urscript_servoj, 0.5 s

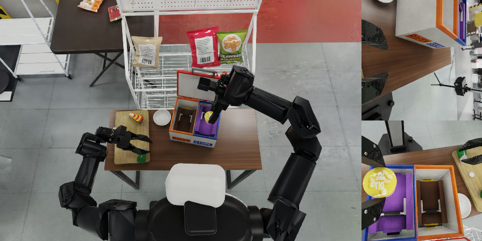R joints -104 -32 101 -88 -51 65 64, 467 -99 242, -21 29 -93, 94 -22 -28, 57. L joints -22 47 -29 -73 18 -14 -85, 377 203 97, -16 -85 -50, -98 18 0, 47. Camera 9 43 1347, 38 0 -93, -3 -100 -1
servoj([-1.8151, -0.5629, 1.7559, -1.5340, -0.8840, 1.1309, 1.1219]) # right
rq_move(102) # right
servoj([-0.3763, 0.8190, -0.5093, -1.2732, 0.3203, -0.2474, -1.4826]) # left
rq_move(129) # left

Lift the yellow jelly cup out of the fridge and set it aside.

servoj([-1.8558, -0.7759, 1.8087, -1.6992, -0.8382, 1.0777, 1.1612]) # right
rq_move(121) # right
rq_move(131) # left
